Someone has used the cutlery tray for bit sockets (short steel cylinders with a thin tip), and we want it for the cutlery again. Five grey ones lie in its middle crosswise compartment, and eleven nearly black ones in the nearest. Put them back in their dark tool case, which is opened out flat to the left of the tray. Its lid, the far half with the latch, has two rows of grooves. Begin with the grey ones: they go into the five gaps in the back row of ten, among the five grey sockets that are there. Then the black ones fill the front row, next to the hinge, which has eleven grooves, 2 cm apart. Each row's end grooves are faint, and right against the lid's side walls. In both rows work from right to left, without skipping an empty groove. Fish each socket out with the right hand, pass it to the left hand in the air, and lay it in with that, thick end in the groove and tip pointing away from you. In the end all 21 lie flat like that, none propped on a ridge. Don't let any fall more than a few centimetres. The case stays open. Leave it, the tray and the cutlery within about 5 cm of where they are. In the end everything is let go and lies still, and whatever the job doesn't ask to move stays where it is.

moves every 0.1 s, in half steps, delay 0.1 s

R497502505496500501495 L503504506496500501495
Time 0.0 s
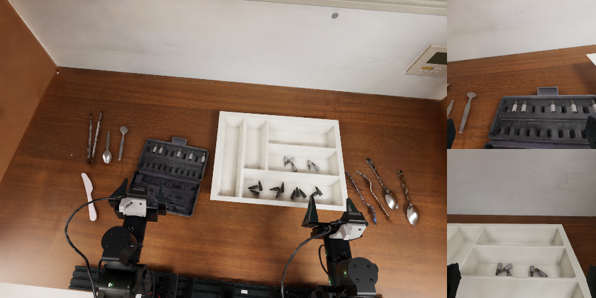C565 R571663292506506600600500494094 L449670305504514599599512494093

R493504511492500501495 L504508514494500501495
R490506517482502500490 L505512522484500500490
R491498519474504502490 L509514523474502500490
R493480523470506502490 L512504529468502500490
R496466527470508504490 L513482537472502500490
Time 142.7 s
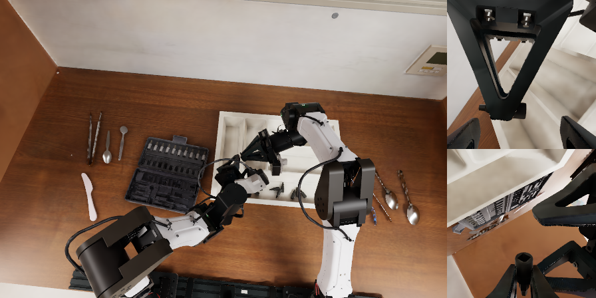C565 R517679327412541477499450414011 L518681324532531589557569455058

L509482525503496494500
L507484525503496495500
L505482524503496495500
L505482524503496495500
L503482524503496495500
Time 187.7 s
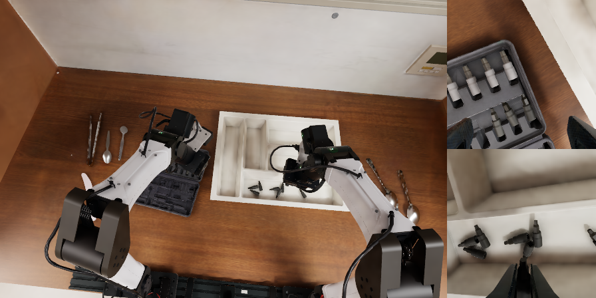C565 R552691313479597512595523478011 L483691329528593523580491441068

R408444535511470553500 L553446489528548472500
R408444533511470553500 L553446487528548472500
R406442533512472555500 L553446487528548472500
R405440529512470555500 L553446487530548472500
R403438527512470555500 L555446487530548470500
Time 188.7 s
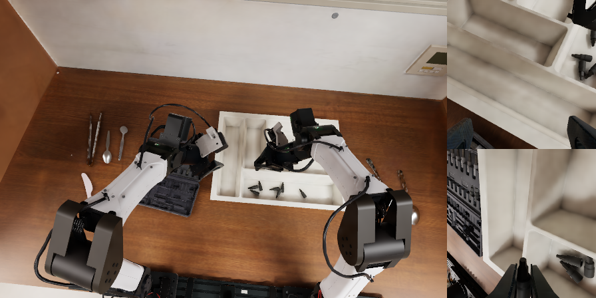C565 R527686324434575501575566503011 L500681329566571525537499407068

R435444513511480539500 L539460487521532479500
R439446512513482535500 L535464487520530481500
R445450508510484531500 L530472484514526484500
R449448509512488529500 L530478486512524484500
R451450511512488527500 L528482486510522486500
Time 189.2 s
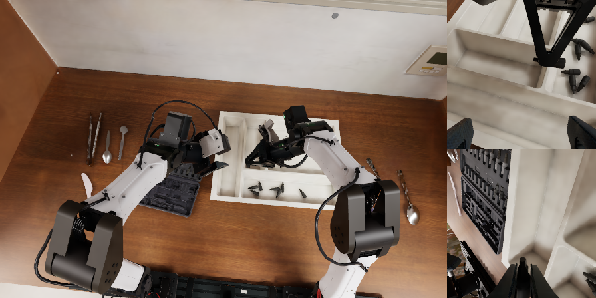C565 R521684325425566496566575508011 L504677328576562523523507403068

R455452508511490525500 L526488486507520489500
R457456508511490521500 L529490488505516491500
R459456508511492519500 L531490490503512492500
R459458508511492519500 L531490492503510492500
R463456507508494517500 L523490493501508494500
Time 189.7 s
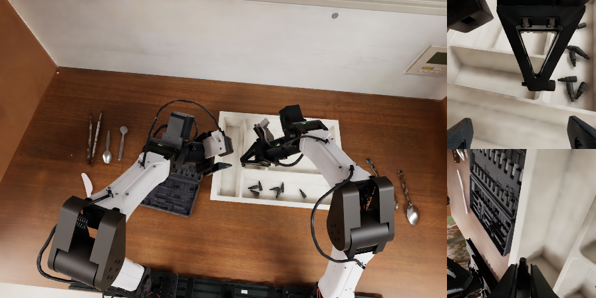C565 R517684326422563495562577511011 L507676328579558520517510402068

R469456506508496517500 L517492492499508494500
R473454506508496517500 L513490492499506494500
R475454505508496515500 L513488492499506494500
R474456504506496515500 L513488492499506494500
R474456504506496515500 L513488492499506494500
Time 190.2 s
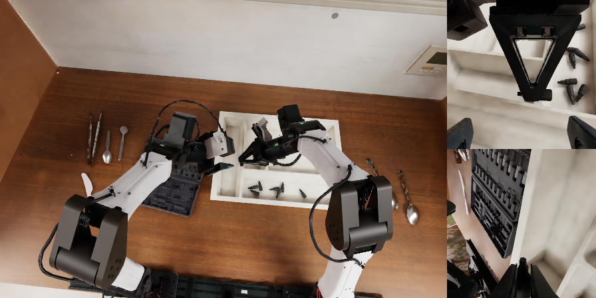C565 R516684327422562495561578512011 L508677328580558519516511402068

R478460503506496513500 L511490494499506496500
R484468502506496511500 L508490499
R492476501505498507500 L504492501
R496484501 L503492504
R498488500 L501492504
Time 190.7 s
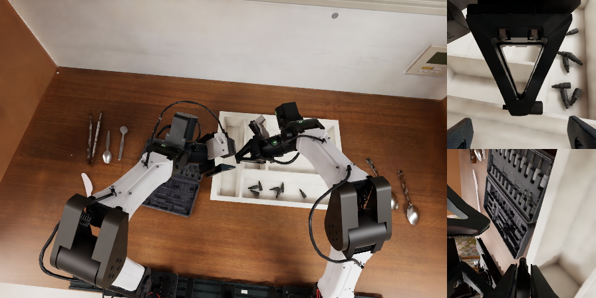C565 R513680327418557495556582514011 L510676326581556516514509401068

R500490500 L501494504
R500490500 L500496502
R502490500
R502492500
hold
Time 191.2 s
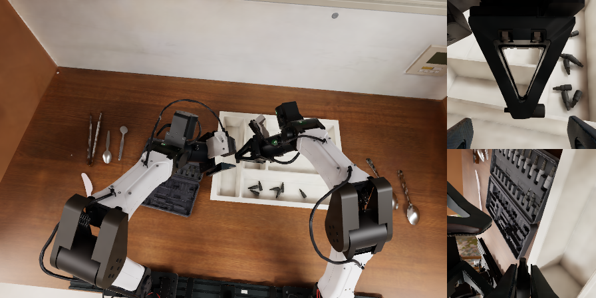C565 R513679327418557495556582515011 L510675327581556517513510401068

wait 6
L504506501502500500500
L508510501504502499500
L512516500504504501500
L512522498502504502500
L508518499
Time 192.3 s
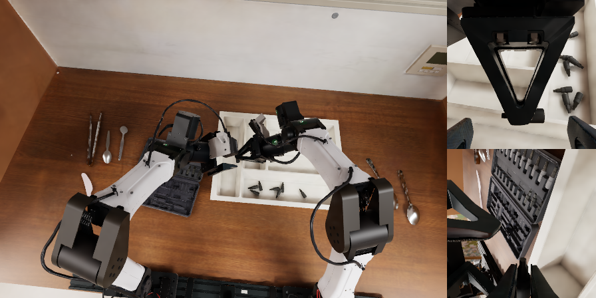C565 R513679327418557495556582515011 L512676327582555516511511401068

L508516501
L508516503
L508520503
L506520501
L502516502
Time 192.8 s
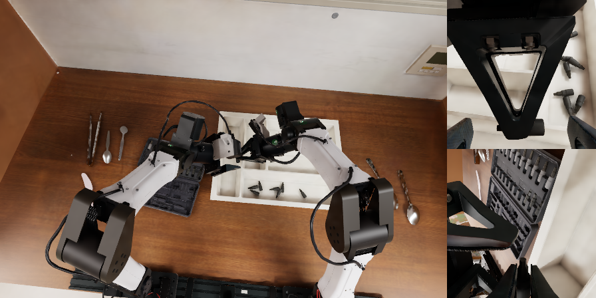C565 R513679327418557495556582515011 L514677327582555515509513401068

L502514502
L500514502
L498514502
L498512502
L498510502
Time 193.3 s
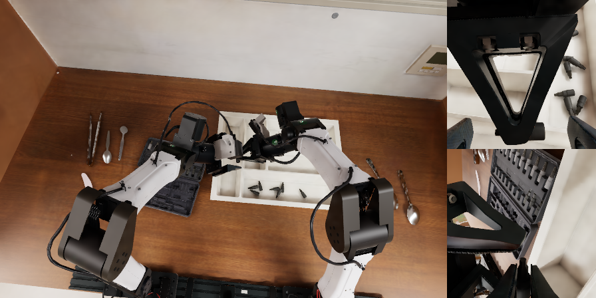C565 R513679327418557496556581515011 L515678327582555515509514401068

L498510498
L497510496
L497510496
L497510494
L497510494
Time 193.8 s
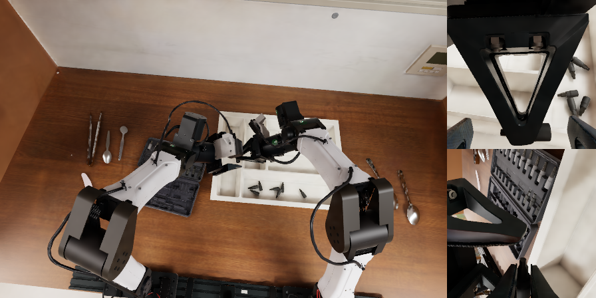C565 R513679327418557495556581515011 L515678328582555516511513401068

L497508494
L500504498
L500500498
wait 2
L500500500502502500495
L500498500502502500495
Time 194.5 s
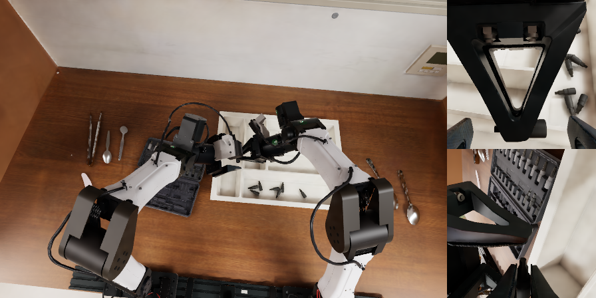C565 R513679327418557495556581515011 L515679327581556516511512401067

L500498500502502500490
L500498500500500500490
L500498500500500500490
L500498500500500500490
L500500500500500500490
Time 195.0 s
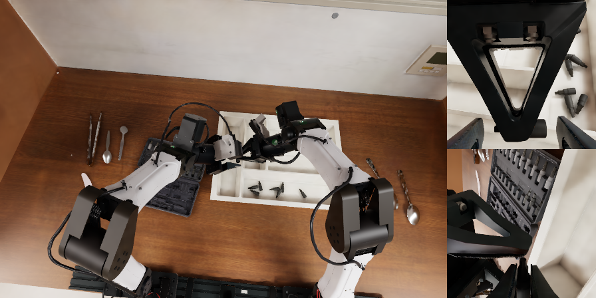C565 R513679327418557495556581515011 L515679327581556516511512401051

L500500500500500500490
L500498500500500500490
L500498500500500500490
L500498500500500500490
L500498500500500500490
